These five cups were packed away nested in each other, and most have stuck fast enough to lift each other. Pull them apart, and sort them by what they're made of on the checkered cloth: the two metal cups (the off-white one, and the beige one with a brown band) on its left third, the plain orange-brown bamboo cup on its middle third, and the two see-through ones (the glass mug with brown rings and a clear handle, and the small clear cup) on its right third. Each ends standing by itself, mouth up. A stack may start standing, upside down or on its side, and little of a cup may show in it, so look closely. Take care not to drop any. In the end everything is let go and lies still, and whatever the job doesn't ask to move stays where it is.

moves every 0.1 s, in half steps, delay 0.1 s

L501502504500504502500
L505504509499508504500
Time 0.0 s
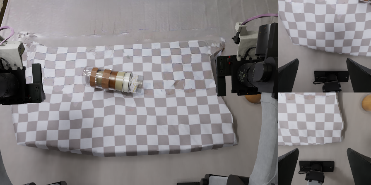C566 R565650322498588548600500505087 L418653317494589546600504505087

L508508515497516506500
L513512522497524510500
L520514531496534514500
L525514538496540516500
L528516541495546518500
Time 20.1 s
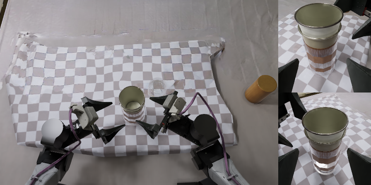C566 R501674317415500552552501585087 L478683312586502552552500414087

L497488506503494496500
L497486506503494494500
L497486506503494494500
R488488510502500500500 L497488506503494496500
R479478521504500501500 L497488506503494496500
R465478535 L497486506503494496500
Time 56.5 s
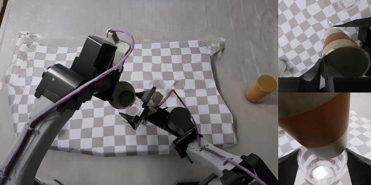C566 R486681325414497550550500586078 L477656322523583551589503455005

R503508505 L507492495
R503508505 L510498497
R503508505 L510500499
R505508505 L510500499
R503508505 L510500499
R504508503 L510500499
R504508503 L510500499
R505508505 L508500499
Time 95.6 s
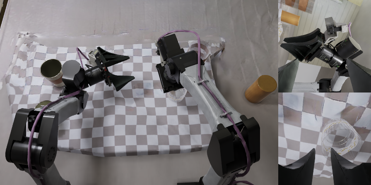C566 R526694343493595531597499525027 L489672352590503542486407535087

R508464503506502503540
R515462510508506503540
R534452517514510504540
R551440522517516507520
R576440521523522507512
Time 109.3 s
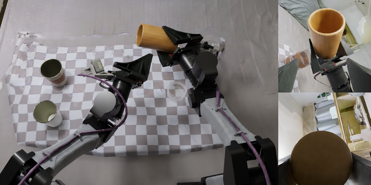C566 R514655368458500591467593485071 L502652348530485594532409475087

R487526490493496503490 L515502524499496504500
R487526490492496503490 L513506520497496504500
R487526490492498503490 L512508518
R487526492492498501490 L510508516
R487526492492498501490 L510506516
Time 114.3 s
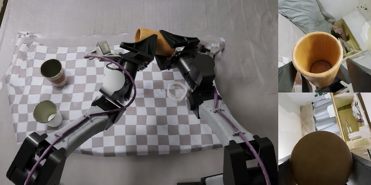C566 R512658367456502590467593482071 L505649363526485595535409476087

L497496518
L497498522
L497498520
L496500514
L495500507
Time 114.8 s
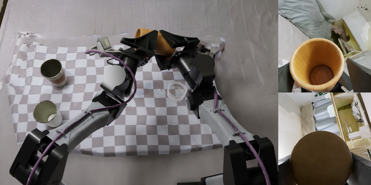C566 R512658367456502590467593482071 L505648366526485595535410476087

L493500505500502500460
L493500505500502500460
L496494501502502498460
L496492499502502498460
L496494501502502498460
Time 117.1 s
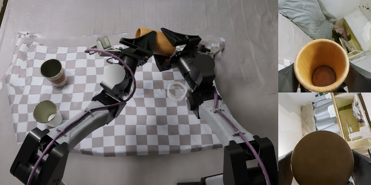C566 R513658367457502590467593483086 L505649366526486595536410477071

R500500488 L496492499
R502498474 L496490499
R503494450 L496490499
R504488434 L496490499
R504484430 L496490499
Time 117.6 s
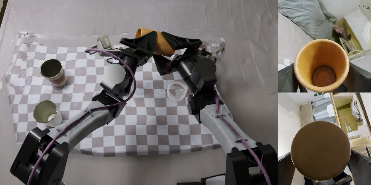C566 R513658362456502590468593482086 L505649366527486595536410477071

R506488432 L496492499
R508494449 L496492499
R508500461 L496492499
R505504481 L498492500
R503508492 L498492500
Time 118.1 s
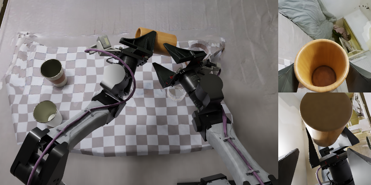C566 R514654349455500589468593483086 L505649366527486595536410476071

R502510500495504503500 L494490499504500503490
R504510501495504503500 L492490499505498505490
R504510501 L488494502506498513490
R504508501 L485498504507498519490
R511508496496506489500 L480510509506496529490
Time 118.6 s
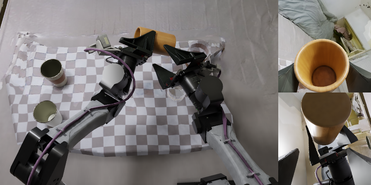C566 R514655349455501590468593483086 L504649367527485595541412475071

R518510490496508475500 L476520513504496539490
R525502496499510464500 L474528514503496547490
R529486506504510458500 L472528514503496551490
R534476519508510457500 L472524512505498551490
R541470526511510455500 L470520512507500552490
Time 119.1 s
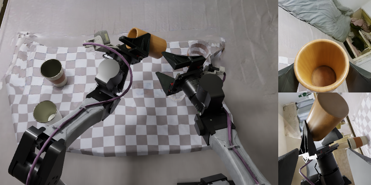C566 R516661346458518589487596475086 L499657371527493596562425477071

R542474530509508455500 L468516511509500552490
R541478534507506453500 L466518511506502553490
R543484539503504452500 L466518511506502553490
R545498541499504451500 L466516511508504554490
R547502539499502453500 L464514511511506552490
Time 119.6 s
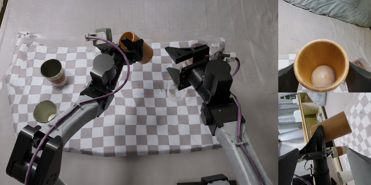C566 R523659350466531589520595474086 L491667374528504596585453477071

R547500537498502455500 L464520511508506554490
R546498533498500459500 L462532511506506553490
R542496530499500464500 L464540511506508553490
R539494526500500470500 L466552509505508549490
R535496521500500476500 L469570506501508547490
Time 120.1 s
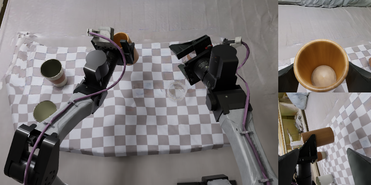C566 R530660353473542587544585473086 L482673377529509595595483473071

R530496518499502482500 L476582500498508540490
R526496518498502486500 L478592497495508534490
R520494517499504492500 L485596492495506523490
R519494519501506496500 L489590490494504515490
R516494516500508500500 L494574487492502511490
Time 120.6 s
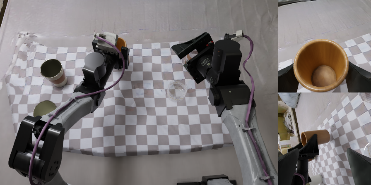C566 R533660353474545585553580474086 L479685379531513594595500469071

R516494516500508500500 L494564487493500507490
R516494516500508502500 L494554487495500505490
R514494516500508502500 L494548487493500505490
R514494516500508502500 L494546485491500505490
R514494516500508502500 L494540487493500503490
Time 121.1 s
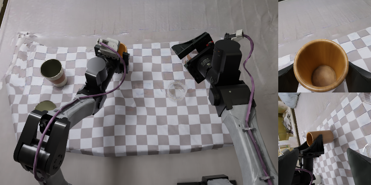C566 R533660353475545586554580474086 L479691379531514594595501469071

R514494516500506502500 L494538487493500503490
R512494516500506502500 L494540487493500503490
R512494516499506504500 L494540487493500503490
R512492516499508504500 L494538487493500503490
R512492516499508504500 L492530487493500503490
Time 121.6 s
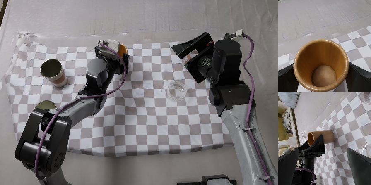C566 R533660353475545586554580474086 L479693379531514594595501468071

R512494516499508504500 L492520485493500503490
R512492516499508504500 L492516487493498503490
R512492516499508504500 L492516485493498503490
R512492516499506504500 L492514487
R512492516499506504500 L492514487
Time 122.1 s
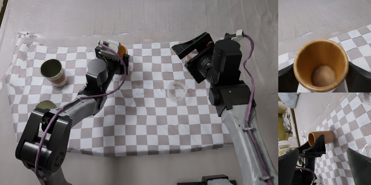C566 R533660353475545586554580474086 L479693379531514594595501468071

R512492516499506504500 L494514487
R512492516499506504500 L494514487
R512492516499506504500 L492512487
R508496513499506504500 L492514487
R505498507497504504500 L492514487
R503498505 L494514487
R501496504 L494514487
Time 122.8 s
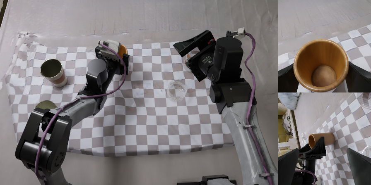C566 R534660355476545586554580473086 L479693379531514594595501468071

R501498504 L492514487
L492514487
L494514487
L494514487
L492514487
L492514487
L494514487
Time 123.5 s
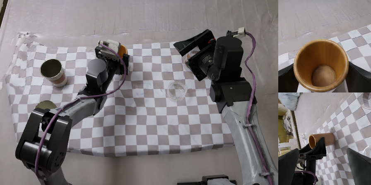C566 R534660355476545586553580472086 L479693379531514594595501468071

L494514487
L492514487
L492514487
L494514487
L495508493495498503517
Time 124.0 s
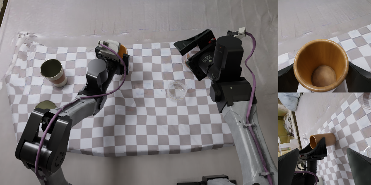C566 R534660356477545586552580472086 L479693379531514594595501468071

L498500500495498503517
L498500500495498503515
L500490502
L495492491
L491494480
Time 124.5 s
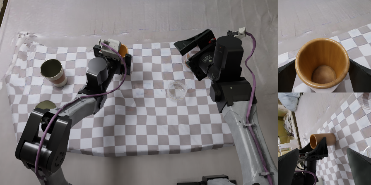C566 R535660356477545586552580472086 L479694379531516594595501468087

L484492459
L476490440
L472490427
L471490425
L472498427
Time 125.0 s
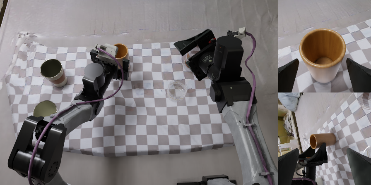C566 R535660356477545586552580472086 L476692371531516594595501468087

L474504431
L478508444
L481508453
L459502466489494506500
L433494472478488511500
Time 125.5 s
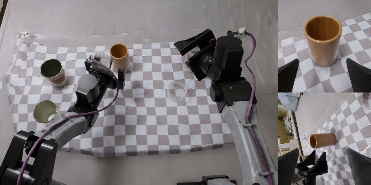C566 R535660356477545586552580472086 L473692363531517593595501468087

L417478486476484513500
L421452505482484512500
L429434518484486510500
L429434518482486510500
L430434512483488508500
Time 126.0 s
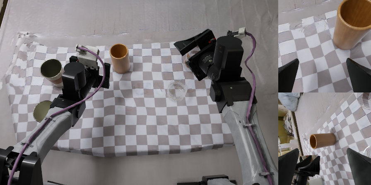C566 R535660356477545586552580472086 L456691361518542589598504478087

L434436507485488506500
L457450502493494505500
L462458496491494505500
L457468488485494506500
L453464487485492504500
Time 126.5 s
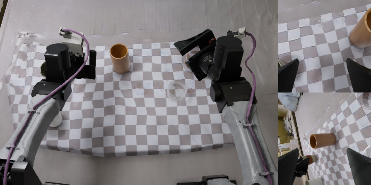C566 R535660356477545586552580472086 L444681361508556582599506486087

L459464490490494503500
L471478488490496503500
L479488489492498503500
L489498492494500501500
L495504495
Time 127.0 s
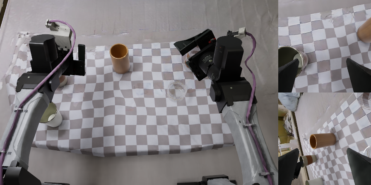C566 R535660356477545586552580472086 L437675360505560580599507489087

L497506495
L499508496
L499508496
L499508496
L499508496
L499508496
L499508496
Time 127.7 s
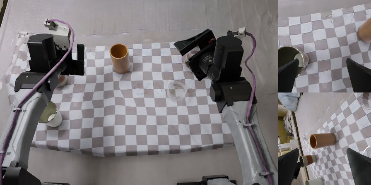C566 R535660356477545586552580472086 L437675360505561579599506489087

L498506498
L498504498
hold
hold
hold
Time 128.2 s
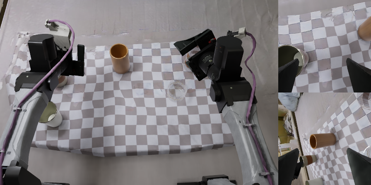C566 R535660356477545586552580472086 L437676359505561579599506489087

hold
hold
hold
hold
hold
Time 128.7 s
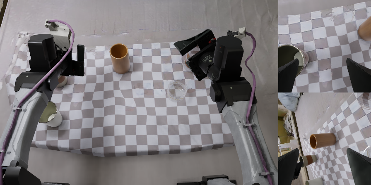C566 R535660356477545586552580472086 L437676359505562579599506489087

hold
hold
hold
hold
hold
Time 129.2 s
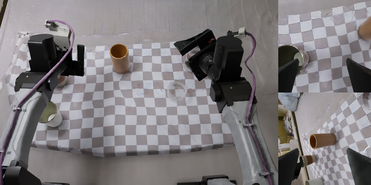C566 R535660356477545586552580472086 L437676359505562579599506489087

done
